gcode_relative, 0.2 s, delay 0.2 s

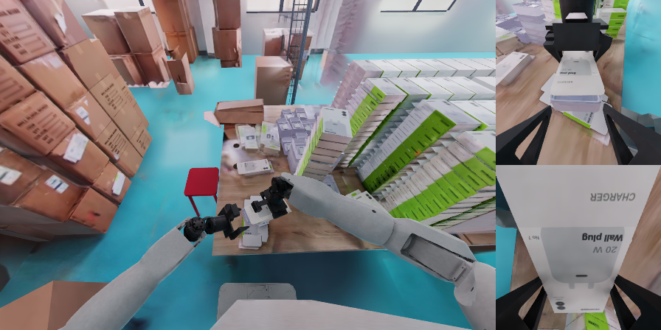R 453 -43 101, -5 11 -99, 91 41 0, 86. L 396 85 128, 35 -78 -52, -91 -41 -1, 82. Base. Head 0 52. Camera 159 62 804, 62 0 -78, 0 -100 0

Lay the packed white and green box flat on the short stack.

T1 G91 G1 X0.0 Y0.0 Z0.0 A0.0 B0.0 C0.0 S74.7
T2 G91 G1 X-3.8 Y1.1 Z-3.5 A-3.9 B-1.1 C-0.5 S41.3
